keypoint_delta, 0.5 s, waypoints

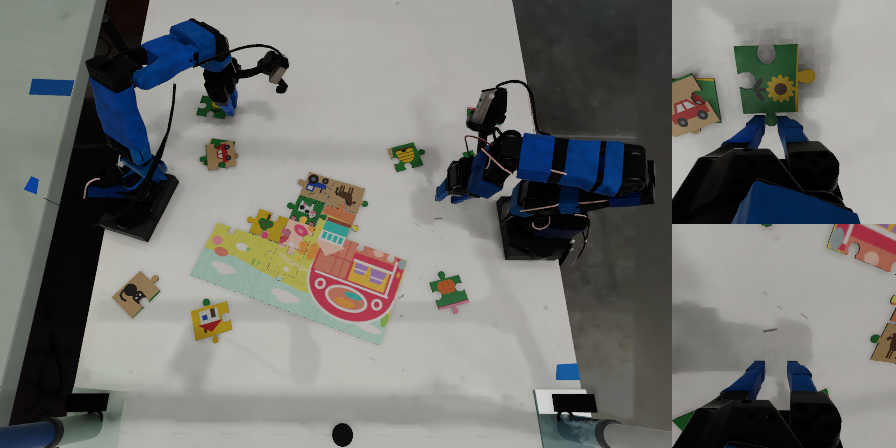R 179 578 277, -20 98 6, -98 -20 5, 18. L -180 601 475, 0 100 -1, 17 1 99, 10. Camera 636, 1 93 37, 100 -1 0

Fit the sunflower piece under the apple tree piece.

R500500500495499500504501500 L541494451514501481479500517
